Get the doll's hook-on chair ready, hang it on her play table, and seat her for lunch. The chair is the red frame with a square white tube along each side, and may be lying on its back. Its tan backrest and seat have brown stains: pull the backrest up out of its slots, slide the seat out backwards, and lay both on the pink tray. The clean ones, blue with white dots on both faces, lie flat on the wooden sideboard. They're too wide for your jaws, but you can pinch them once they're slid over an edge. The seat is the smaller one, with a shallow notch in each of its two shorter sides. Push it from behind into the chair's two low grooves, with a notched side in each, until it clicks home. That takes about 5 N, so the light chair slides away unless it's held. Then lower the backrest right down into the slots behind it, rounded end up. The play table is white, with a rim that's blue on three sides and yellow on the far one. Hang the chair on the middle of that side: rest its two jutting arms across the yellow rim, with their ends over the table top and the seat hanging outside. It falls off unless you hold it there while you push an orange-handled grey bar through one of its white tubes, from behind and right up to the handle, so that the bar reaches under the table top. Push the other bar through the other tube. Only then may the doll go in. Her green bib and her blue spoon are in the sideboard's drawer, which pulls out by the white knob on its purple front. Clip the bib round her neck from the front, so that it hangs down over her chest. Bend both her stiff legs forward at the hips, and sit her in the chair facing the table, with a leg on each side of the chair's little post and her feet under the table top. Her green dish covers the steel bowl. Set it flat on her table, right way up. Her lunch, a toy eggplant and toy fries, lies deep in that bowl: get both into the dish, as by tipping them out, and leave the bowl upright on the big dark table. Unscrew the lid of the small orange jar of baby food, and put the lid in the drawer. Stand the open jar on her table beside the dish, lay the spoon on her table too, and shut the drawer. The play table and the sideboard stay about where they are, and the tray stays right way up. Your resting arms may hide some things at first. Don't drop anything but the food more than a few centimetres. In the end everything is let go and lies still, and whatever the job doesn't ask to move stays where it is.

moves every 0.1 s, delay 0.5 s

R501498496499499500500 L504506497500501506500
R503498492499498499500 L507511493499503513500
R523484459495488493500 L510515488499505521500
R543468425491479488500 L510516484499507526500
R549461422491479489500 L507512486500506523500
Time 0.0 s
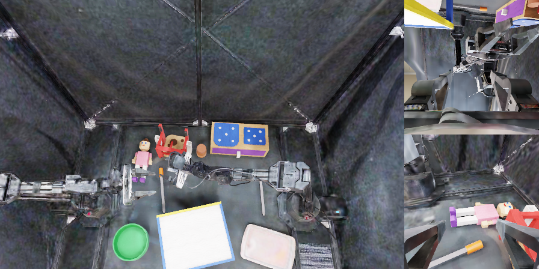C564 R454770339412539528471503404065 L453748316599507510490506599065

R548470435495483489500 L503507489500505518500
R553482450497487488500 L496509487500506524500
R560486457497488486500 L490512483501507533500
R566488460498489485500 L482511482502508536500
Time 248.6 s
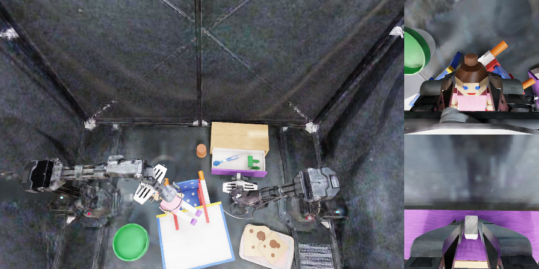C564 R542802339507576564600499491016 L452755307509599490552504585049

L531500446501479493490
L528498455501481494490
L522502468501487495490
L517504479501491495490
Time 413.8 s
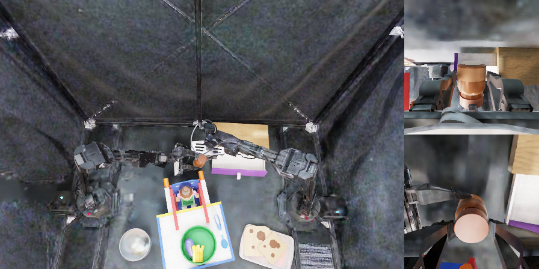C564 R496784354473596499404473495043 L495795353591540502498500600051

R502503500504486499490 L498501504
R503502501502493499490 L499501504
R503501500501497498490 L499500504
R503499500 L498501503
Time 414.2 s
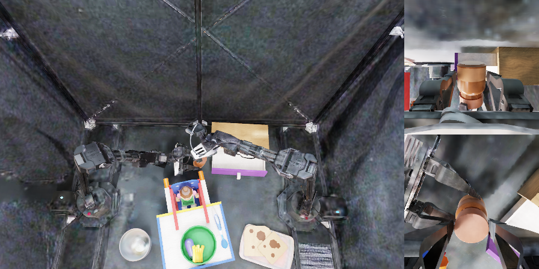C564 R496784353474596500417477449043 L495795353592540502498500600051

R504497501 L498501503
R504497501 L498501504
R504496501 L499500504
R504496501 L498501505
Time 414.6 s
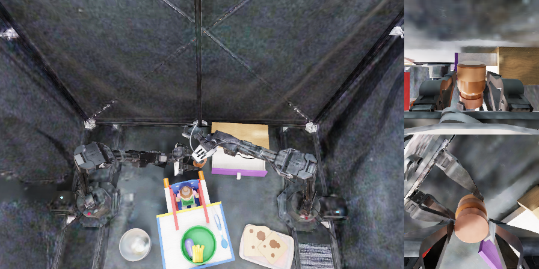C564 R496784353473596500428480433043 L495795353592540502498500600051

R504497501 L498501505
R503497501 L498501504
R503497501 L498501505
R503497501 L498501505
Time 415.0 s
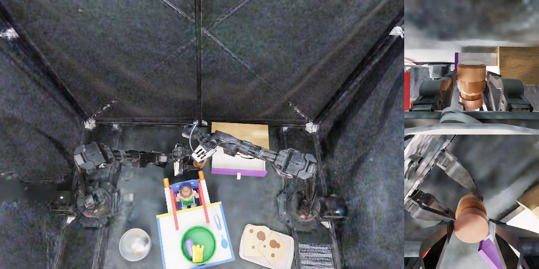C564 R497784353474597500429481433043 L495795353592540502498500600051

R503498501 L498501505
R503498501 L498501504
R503498501 L498501505
R503498501 L498501504
R503498501 L498501504
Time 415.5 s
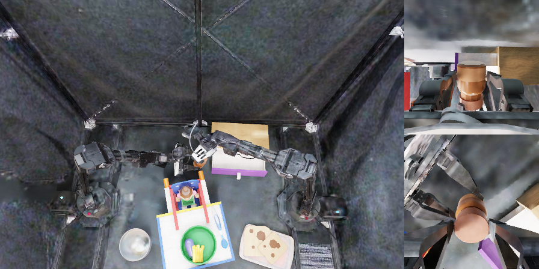C564 R497783353475597500429481433043 L495795353592540502498500600051

R503498501 L498501504
R502496501 L498501505
R501496502 L498501505
R501494502 L498501505
R501493502 L498501505
R501492502 L498501505
R501489502 L498501504
R501488501 L499500503
R500487502 L501500496
R499485503 L503501491
R499483503501500503490 L504501490
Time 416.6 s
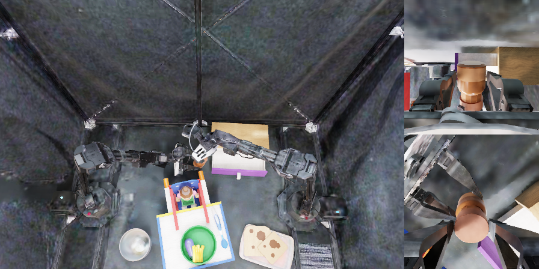C564 R497782353476597500429482432043 L495795353591540502498500600051

R498485503501500503490 L504501490
R497488503501500503490 L504501490
R497490504501500503490 L504501490
R497491504501501503490 L504501490
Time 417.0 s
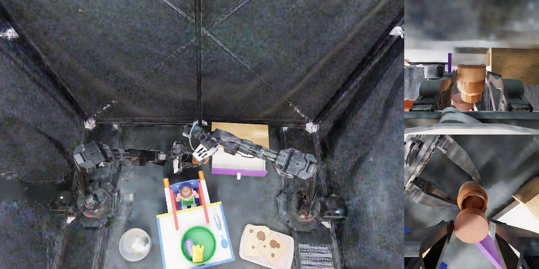C564 R499781353478598498428483432043 L493795357591540505494500600051

R497491503501500503490 L503501491
R497491504501501503490 L503501492
R496491504501501504490 L502501494
R497491504501501503490 L501501497
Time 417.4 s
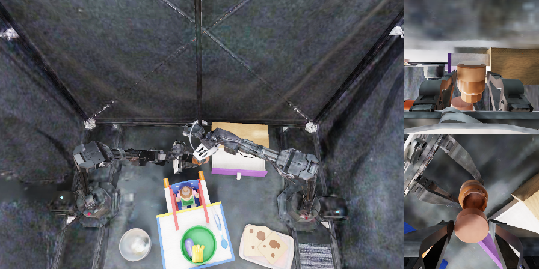C564 R499779352478598498429483432043 L493795357591540505494500600051

R497491504501501503490 L501500498
R497491504501500503490 L501500498
R497491504501500503490 L501501497
R497491504501501503490 L501500497
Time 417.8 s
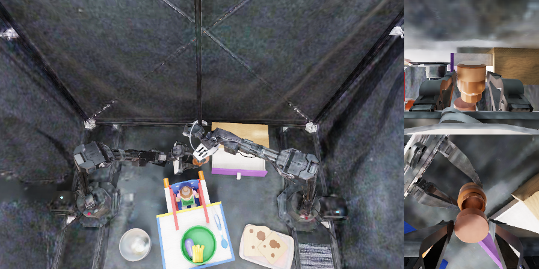C564 R499779352478598498429483432043 L494795355591540504496500600051

R497491504501501503490 L501501497
R498492504501501503490 L501501498
R497491504501500503490 L501500497
R497491504501501503490 L501501498
R498492504501501503490 L501501498
R497492504501501503490 L501501498
R498493504 L501500498
R497492504501501503490 L501501498
R497492504501501503490
R497492504501501503490
R497492504501500503490
R497492504501500503490
R498493503
R510490505501504500490 L488491499499500498490
R521486506500508498490 L477481500499500495490
R542495506499515493490 L460465499500499493490
R558506507498521489490 L449455500500498491490
R562512507498522487490 L443450495500498492490
R559513507498520487490 L442450491500498493490
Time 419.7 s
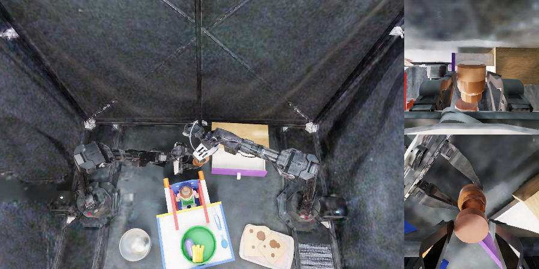C564 R499779352478597498429482432043 L494795354592540503497500600051

R547515505499516490490 L447454482500500494490
R537517504499512493490 L451458476500501495490
R523521503500508495490 L462467460500505496490
R513522503500505498490 L470475448500507498490
